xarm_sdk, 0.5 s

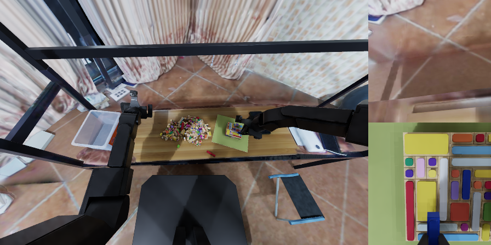R 480 -283 56, 9 25 -96, 95 -31 1, 6. L 616 265 118, 86 8 -51, 1 -99 -14, 99. Base. Camera 220 24 622, 50 0 -87, 0 -100 -1
right.set_servo_cartesian([479.5, -282.6, 56.3, 179.6, -15.3, 72.0])
right.set_gripper_position(52)
left.set_servo_cartesian([615.8, 265.4, 117.5, -165.0, -58.0, -12.3])
left.set_gripper_position(844)
base.move(0.0, 0.0, 0.0)

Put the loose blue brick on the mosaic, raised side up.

right.set_servo_cartesian([478.4, -283.3, 50.1, 179.8, -15.1, 71.9])
right.set_gripper_position(0)
left.set_servo_cartesian([615.8, 265.4, 117.6, -164.9, -58.0, -12.3])
left.set_gripper_position(843)
base.move(-0.1, -0.1, 0.0)
